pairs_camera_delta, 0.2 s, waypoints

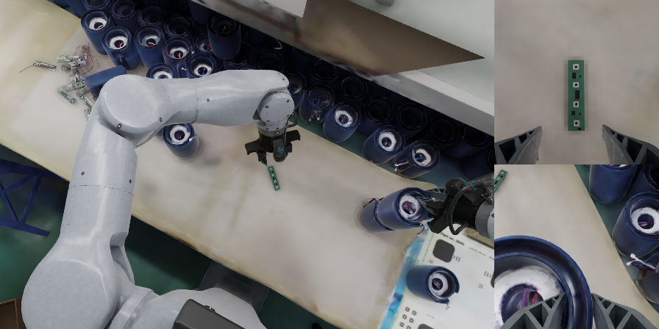R 391 70 771, -31 -17 94, 79 -60 15, 16. L 72 -13 962, 10 55 83, -96 28 -7, 39. Camera 1008, 0 -25 -97

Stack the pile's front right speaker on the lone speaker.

R: position x=+0 y=+2 z=+1 rotation rx=-0.3 ry=+0.0 rz=+0.0 grip=-16 | L: position x=+0 y=+0 z=+2 rotation rx=+0.2 ry=-0.2 rz=+0.1 grip=+1
